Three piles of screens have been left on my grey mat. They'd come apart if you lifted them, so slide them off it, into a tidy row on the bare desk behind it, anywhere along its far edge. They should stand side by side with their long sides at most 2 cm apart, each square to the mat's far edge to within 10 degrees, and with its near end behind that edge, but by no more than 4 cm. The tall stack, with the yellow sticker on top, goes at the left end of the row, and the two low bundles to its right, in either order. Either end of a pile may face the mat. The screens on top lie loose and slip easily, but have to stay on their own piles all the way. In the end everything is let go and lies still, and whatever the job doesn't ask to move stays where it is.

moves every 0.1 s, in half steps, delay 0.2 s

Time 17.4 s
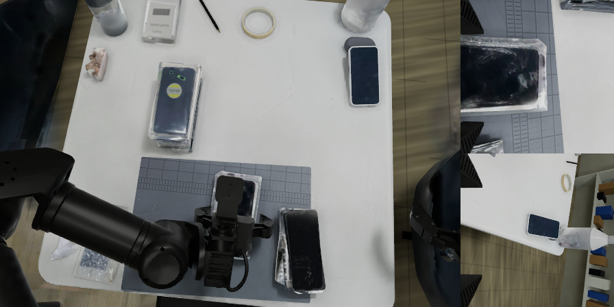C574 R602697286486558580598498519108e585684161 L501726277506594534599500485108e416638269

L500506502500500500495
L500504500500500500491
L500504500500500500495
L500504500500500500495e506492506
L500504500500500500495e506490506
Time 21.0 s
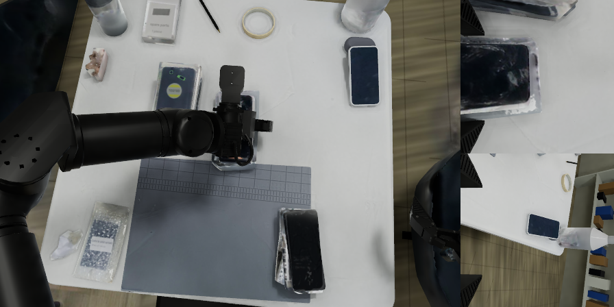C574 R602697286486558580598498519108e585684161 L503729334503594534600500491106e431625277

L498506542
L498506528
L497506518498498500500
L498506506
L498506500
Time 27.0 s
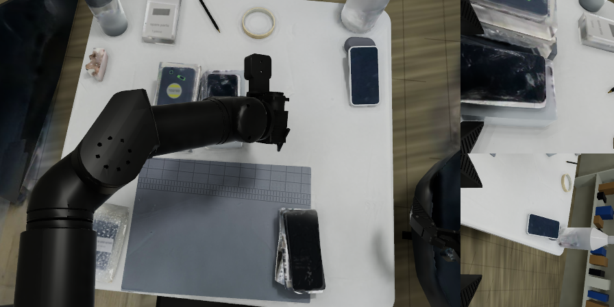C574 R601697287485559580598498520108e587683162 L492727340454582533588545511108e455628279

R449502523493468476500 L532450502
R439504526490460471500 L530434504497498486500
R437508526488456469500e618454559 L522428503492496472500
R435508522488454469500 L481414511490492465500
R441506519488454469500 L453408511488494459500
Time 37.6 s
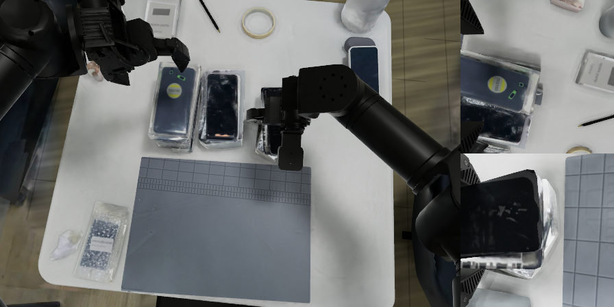C574 R528733336502597526400500504091e578641263 L461689343513599510597486519108e408619266

R496494504
R498494504
R496492502500498500517
R496492502500498500517
R496492504500500502514
R496494502500500502507
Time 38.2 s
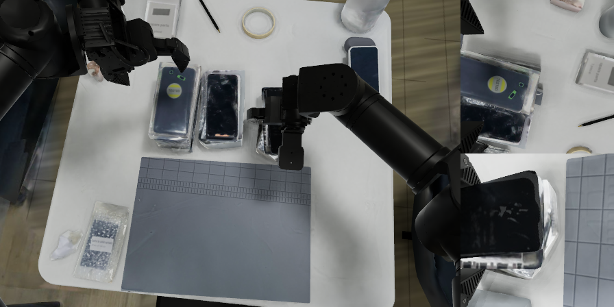C574 R528732336502597526400501504097e578641264 L461689343513599510597486519108e408619266

R496490498500498506500
R494484496501496512500
R494476494501494524500
R490468493502494534500
R498472494502494536500
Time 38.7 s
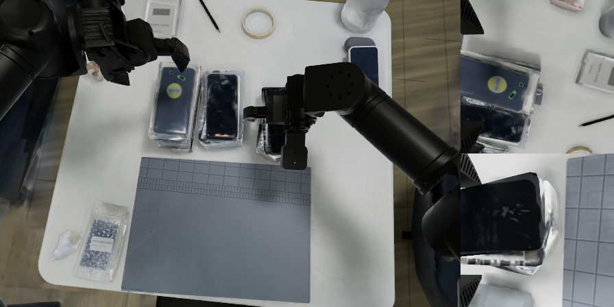C574 R528731336497597526400497503108e580641263 L461689343513599510597486519108e408619266

R500478492502492536500
R502494492502492536500
R502506492502494534500
R504510492501496524500
R502506494501498516500
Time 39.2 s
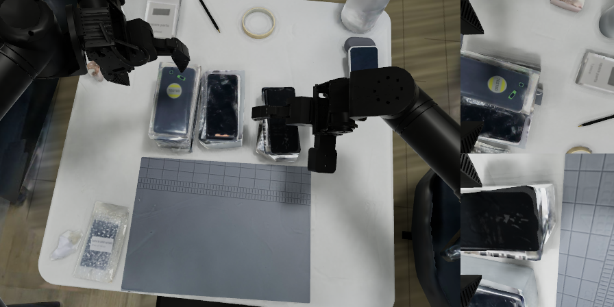C574 R524726334461588526408461494108e595642258 L461689343513599510597486519108e408619266

R498500498500498508500
R498500500
R492498502
R486496503
R482496503
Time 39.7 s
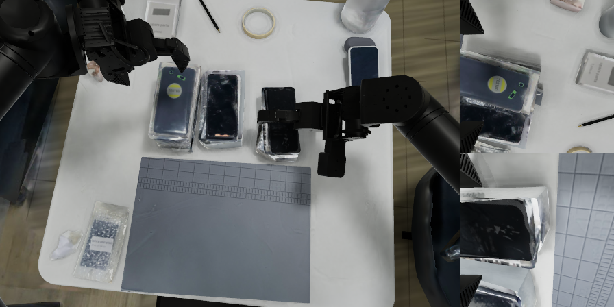C574 R525727333452584526412452493108e598644257 L461689343513599510597486519108e408619266

R476496503
R470494504
R470494504
R474496503
R476496503
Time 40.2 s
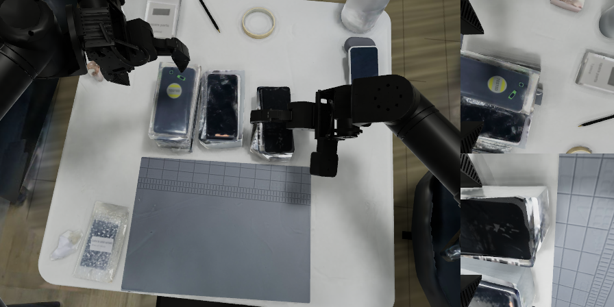C574 R520727333452584525412453492108e595644257 L461689343513599510597486519108e408619266

R482496503
R484496503
R490496503
R492496502
R494496502
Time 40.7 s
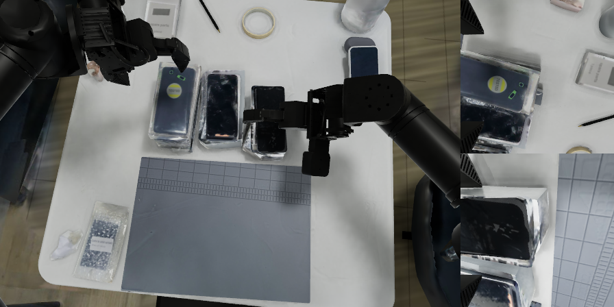C574 R517727333452584525412453492108e593644258 L461689343513599510597486519108e408619266

R494496502
R496496502
R496496502
R496496502
R496496502
R496496502
R498498502
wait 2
R504494500
R510488499
R524470501
R538454500
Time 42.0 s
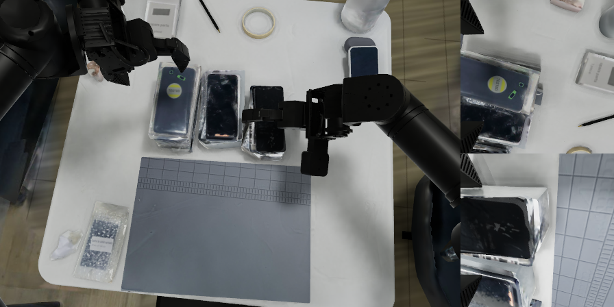C574 R516727333452584525413452492108e594644258 L461689343512599510597486519108e408619266

R542442502498500494500
R540442502493498488500
R534438506493496486500
R535440508495496484500
R526458505497496488500
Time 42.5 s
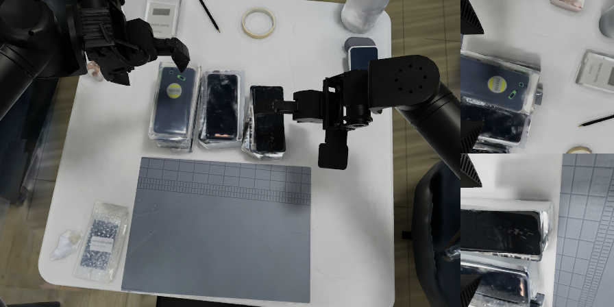C574 R524715333456587522410456494108e598638259 L461689343512599510597486519108e408619266

R518472503498498492500
R512490499498500494500
R504498500
R504502498
R504502498
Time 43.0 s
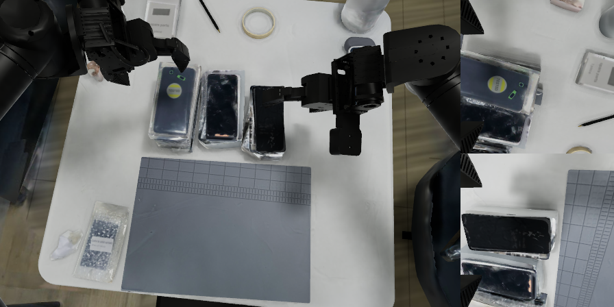C574 R528707334462590519408462494108e596632261 L461689343512599510597486519108e408619266

R504502498
R504502500
R504502500
R504502500
R504502500
R504502498
R504502498
R504502500
R506502500
R506502500
R506502500
R506502500
R506502500
R506502500
R506502500
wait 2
